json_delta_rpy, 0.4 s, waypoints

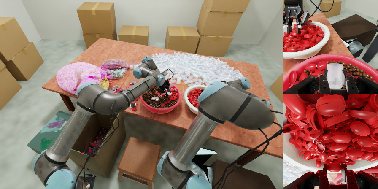R 680 -500 137, 41 57 -71, -82 58 -1, 36. L 649 -232 151, -41 -58 -71, -82 58 0, 35. Camera -129 -55 952, 69 3 -73, 4 -100 0

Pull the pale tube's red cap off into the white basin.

{"right": {"position": {"x": 0.3, "y": 1.4, "z": 0.5}, "rotation": {"roll": 0.3, "pitch": -0.1, "yaw": 0.0}, "grip": 0.62}, "left": {"position": {"x": 0.0, "y": 0.0, "z": -9.9}, "rotation": {"roll": -3.0, "pitch": -4.5, "yaw": -5.1}, "grip": 0.18}}
